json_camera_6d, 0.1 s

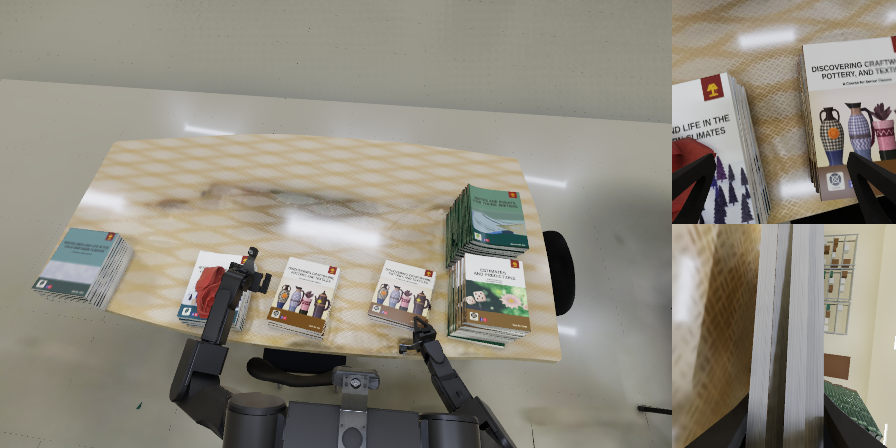R 296 363 1460, -27 -63 73, -4 -75 -66, 36. L -280 181 1374, 17 4 99, 94 28 -17, 99. Camera 1474, 2 -57 -82
{"right": {"position": [0.296, 0.363, 1.460], "rotation": [-0.961, 0.210, -0.181, -0.039, -0.750, -0.660], "gripper": 0.036}, "left": {"position": [-0.280, 0.181, 1.374], "rotation": [0.286, -0.958, -0.010, 0.943, 0.284, -0.171], "gripper": 0.099}}

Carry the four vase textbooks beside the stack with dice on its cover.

{"right": {"position": [0.296, 0.360, 1.460], "rotation": [-0.963, 0.203, -0.178, -0.056, -0.796, -0.603], "gripper": 0.057}, "left": {"position": [-0.280, 0.182, 1.374], "rotation": [0.286, -0.958, -0.010, 0.944, 0.284, -0.171], "gripper": 0.099}}
